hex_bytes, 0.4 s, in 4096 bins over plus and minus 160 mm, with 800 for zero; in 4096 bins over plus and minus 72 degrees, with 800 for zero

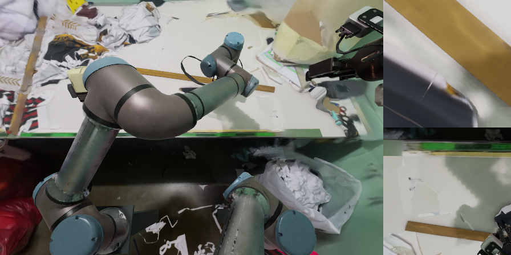R 354 337 308, -1 88 47, -100 -1 -2, 87. L 172 744 571, 0 100 0, 86 0 51, 10. Camera 771, 2 91 42, 100 -2 0

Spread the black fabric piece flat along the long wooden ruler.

8008008008008008000017EA87D80E7FE805899FF6
